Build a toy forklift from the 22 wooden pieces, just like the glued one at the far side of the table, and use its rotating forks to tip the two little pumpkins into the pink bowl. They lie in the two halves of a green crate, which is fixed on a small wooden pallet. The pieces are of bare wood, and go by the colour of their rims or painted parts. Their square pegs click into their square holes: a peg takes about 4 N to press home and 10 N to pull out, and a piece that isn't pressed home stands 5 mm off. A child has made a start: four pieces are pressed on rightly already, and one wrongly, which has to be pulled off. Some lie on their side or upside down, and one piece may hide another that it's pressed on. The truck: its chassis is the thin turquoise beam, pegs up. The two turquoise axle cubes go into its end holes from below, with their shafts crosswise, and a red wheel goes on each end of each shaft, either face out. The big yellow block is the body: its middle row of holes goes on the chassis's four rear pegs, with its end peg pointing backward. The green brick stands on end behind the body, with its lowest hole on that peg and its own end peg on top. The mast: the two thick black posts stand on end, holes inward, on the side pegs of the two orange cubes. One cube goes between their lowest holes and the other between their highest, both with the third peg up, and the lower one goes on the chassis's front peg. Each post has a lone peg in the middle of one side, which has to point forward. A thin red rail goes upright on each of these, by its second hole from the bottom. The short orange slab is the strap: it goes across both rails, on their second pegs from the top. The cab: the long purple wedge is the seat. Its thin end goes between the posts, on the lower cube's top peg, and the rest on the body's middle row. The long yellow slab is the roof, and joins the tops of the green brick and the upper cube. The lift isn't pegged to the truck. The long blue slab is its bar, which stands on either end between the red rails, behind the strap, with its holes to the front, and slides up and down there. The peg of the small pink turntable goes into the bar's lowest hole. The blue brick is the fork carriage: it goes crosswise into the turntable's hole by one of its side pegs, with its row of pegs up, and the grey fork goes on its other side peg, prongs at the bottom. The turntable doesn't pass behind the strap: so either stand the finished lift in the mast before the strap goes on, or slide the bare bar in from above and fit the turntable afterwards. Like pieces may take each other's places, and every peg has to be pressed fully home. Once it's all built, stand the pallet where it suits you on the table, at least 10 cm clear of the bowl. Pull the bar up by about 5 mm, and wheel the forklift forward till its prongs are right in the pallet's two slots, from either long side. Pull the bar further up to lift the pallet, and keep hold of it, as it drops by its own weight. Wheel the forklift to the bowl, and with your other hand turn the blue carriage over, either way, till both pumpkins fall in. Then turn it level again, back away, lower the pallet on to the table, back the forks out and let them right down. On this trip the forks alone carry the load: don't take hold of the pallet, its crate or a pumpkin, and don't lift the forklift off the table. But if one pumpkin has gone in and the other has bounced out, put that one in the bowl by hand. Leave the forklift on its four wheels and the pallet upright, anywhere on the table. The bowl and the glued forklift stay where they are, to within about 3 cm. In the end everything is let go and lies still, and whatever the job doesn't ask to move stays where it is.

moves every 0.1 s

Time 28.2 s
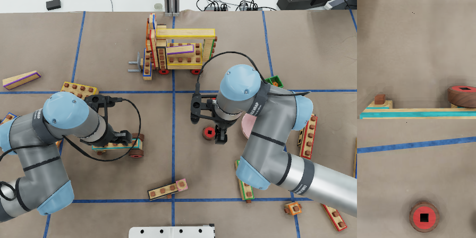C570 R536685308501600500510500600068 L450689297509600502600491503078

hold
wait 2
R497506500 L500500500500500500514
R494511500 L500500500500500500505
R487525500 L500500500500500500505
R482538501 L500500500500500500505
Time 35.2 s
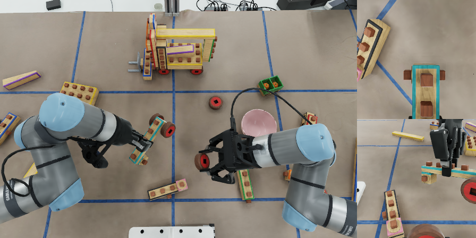C570 R519671279430571500500500600051 L478678295544589504430532563032

R501502499 L570491494464452471490
L565492494463457473490
L552493495469467479490
L540495496475475484490
L526497497483484490490
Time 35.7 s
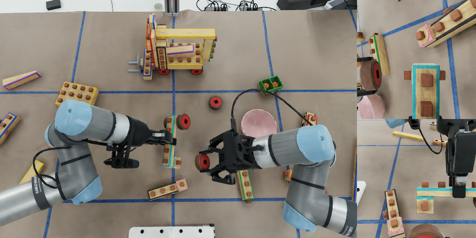C570 R520672278430571500500500600051 L498675294568574501427567509032

L515499498490491494490
L508500499495495497490
L504501499497498499490
L502501499
hold
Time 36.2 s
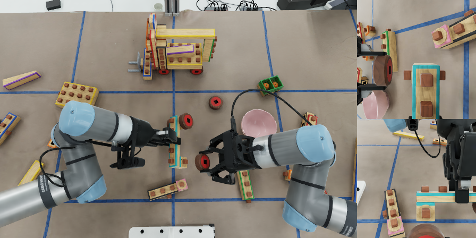C570 R520672278430571500500500600051 L501675294570571500429570500032

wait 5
R498499500
R497499500
R491498501501499501490
R486498501
R480497501502498501490
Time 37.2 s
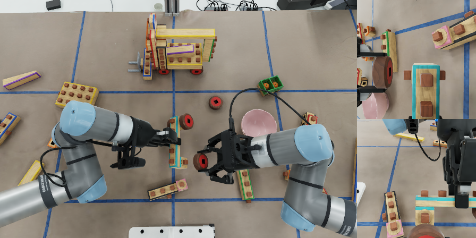C570 R518671279429571500499499600051 L501675294570571500429570500032

R476498501
R478499500502498500490
R481500500
R487500499
R492501499
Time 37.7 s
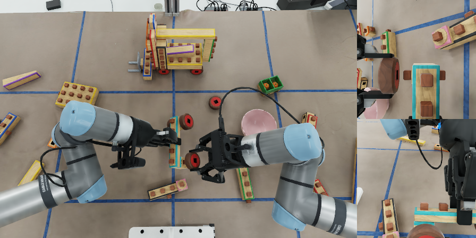C570 R512670279429570500498498600051 L501675294570571500429570500032

R495501499
R498502499
R499502499
R500502499
R500502499
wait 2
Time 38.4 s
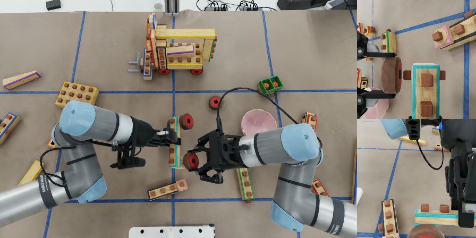C570 R511671279429571500497498600051 L501675294570571500429570500032

hold
hold
hold
R499499500501501500490
R498499500
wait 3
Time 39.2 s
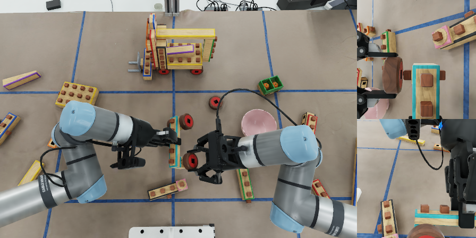C570 R511671279429571501498497600051 L501675294570571500429570500032

hold
R500500499
hold
R499501500
R499502500
R498503500
R497503500
R497504500
R496504500
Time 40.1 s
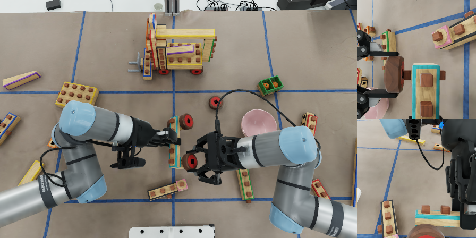C570 R510671279429571501498497600051 L501675294570571500429570500032

R497503501
R497503501
R498503501
R498502500
R499501500
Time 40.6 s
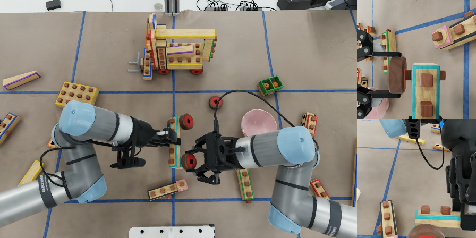C570 R509672279429571501498497600051 L501675294570571500429570500032

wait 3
R499501500
hold
R498502500
R497503500
R496504500
R495505500
R495505500
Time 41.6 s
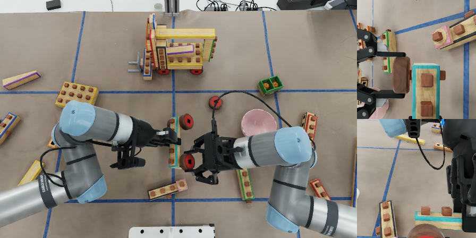C570 R509673279429571501498497600051 L501675294570571500429570500032

R495505500
R497503500
R498502500
hold
hold
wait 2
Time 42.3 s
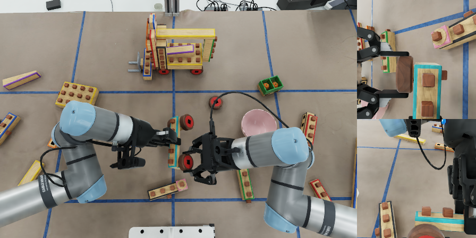C570 R507674279429571501498497600051 L501675294570571500429570499032

R500500500501501500514
R500500500501501500514
R500500500500501500514
R501499500500500500514
R504496500500500500513
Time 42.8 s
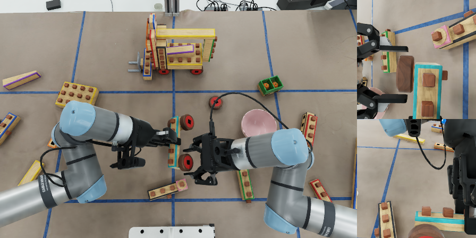C570 R507674279429571501499496600065 L501675294570571500429570500032

R507492500
R516486503500501499500
R523481506500501498500
R528487520499503493500
R531495533498505488500
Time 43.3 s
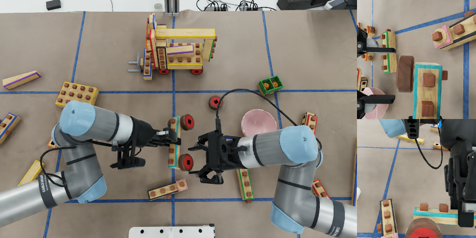C570 R512671280431572502499497600065 L501675294570571500429570500032

R537506554496508480500
R542514571495510473500
R547519585494512468500
R551522594494514465500
R554524599493515463500
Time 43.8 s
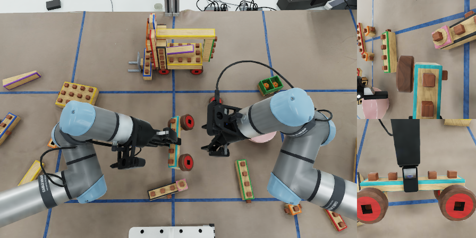C570 R522675298450586504508500600065 L501675294570571500429570500032

R556525601493515462500
R554523597493515463500
R552522593493514465500
R544517577494512471500
R536513562496510477500
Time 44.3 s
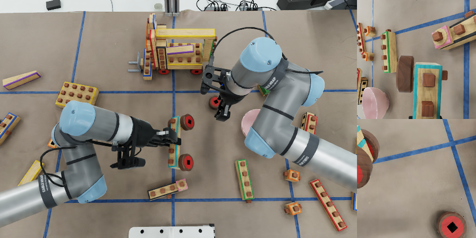C570 R539683328489599502524501597065 L501675294570571500429570500032

R525507543497507484500
R516504527498504490500
R509501516499502494500
R505500509500501497500
R503499505
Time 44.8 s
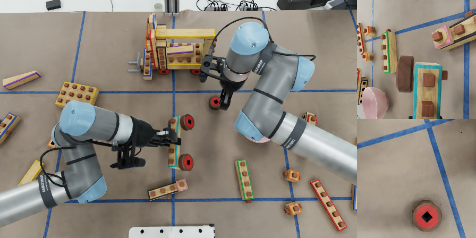C570 R543685336500600500528500596065 L501675294570571500429570500032

R502499504
R502499503
R501499502
hold
hold
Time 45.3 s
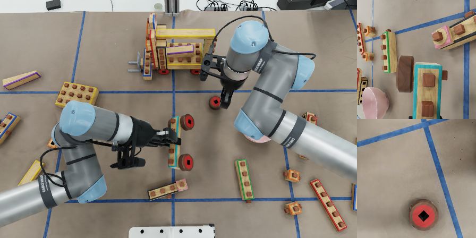C570 R544685337500600500528500596065 L501675294570571500429570500032

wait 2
R499502499500497500500 L500500500502502500490
R498503499500494500500 L500500500503503499490
R494509501500479500500 L500501501512511499490
R491515502500465500500 L499501501519519499490
R486522502500449500500 L499501502532531499490
R484527503500438500500 L498502502542541499490
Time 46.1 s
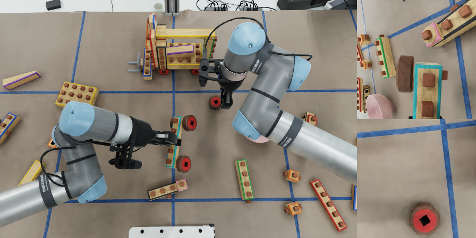C570 R542687338500600501503499600065 L501675294571571500431569521032

R485529503500443500500 L498501502550549499490
R487531502500450500500 L498501503556554499490
R490531501500466500500 L498501503559557499490
R493531500500479500500 L498501503560559499490
R496524499500488500500 L498501503561560499490
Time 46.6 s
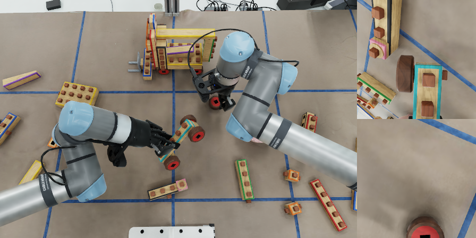C570 R539695339500600501460499592065 L500675294571570500457543579032

R497518498499494500500 L499501503561560499490
R498511498499497500500 L499500503561560499490
R498507498 L500500503561561499490
R498504498 L500499503561561500490
R498503498 L501499503561561500490
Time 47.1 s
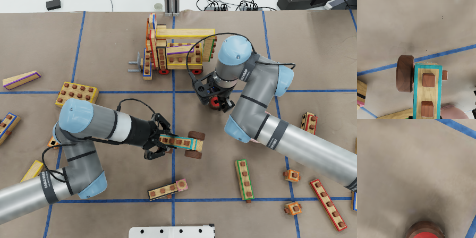C570 R539699340500600500455500590065 L500676295572570499517484597032

R498502498 L501499503561561500490
R499501498 L501499503561561500490
L501499503558559500490
L501499502555555500490
L501498502545545500490
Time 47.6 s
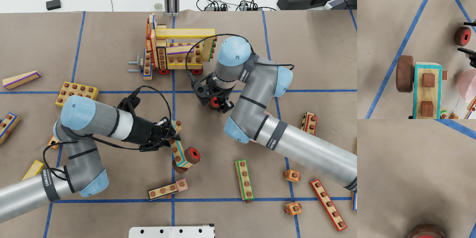C570 R539700339500600500455500589065 L500676296571571498566435538032

L501498501535535500490
L501498501523523500490
L501498501514514500490
L500499501507507500490
L500499501503503500490
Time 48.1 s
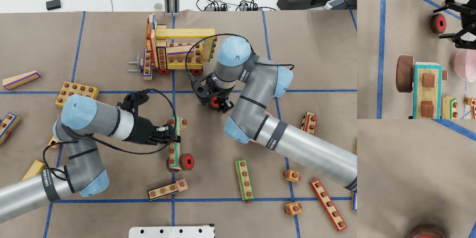C570 R538700339500600500455500589065 L500675296570571498571430504032

hold
hold
hold
hold
hold
R500500501500500500460
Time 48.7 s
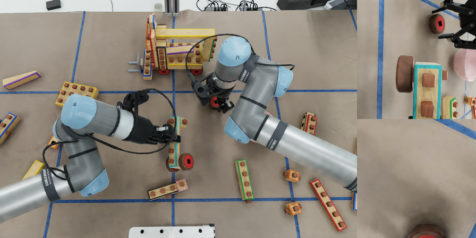C570 R539700339500600500455500589065 L500675296570571498571430503032

R500500501500500500460
R500500501500500500460
hold
R500500501500500500460
R500497500500500500460
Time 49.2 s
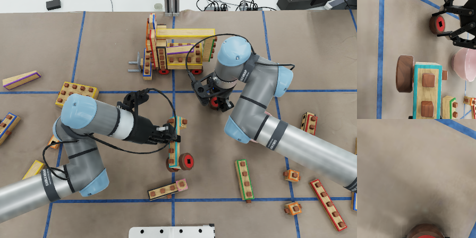C570 R539700339500600500455500589052 L500675296570571498571430503032

R500497500500500500460
R500497500501500500460
R499497499
hold
hold
